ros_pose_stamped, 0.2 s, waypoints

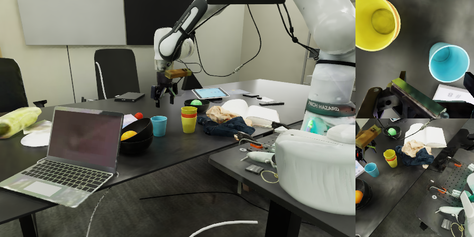R 602 248 142, 3 -1 -100, -21 98 -1, 88. Camera -333 775 418, 80 -51 -30, -54 -84 0
pose: {position: {x: 0.6018, y: 0.2478, z: 0.1415}, orientation: {x: -0.107, y: 0.994, z: -0.004, w: 0.014}}
gripper: {position: 0.0878}

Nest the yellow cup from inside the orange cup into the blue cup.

pose: {position: {x: 0.5675, y: 0.1952, z: 0.1527}, orientation: {x: -0.117, y: 0.993, z: 0.002, w: 0.001}}
gripper: {position: 0.0887}
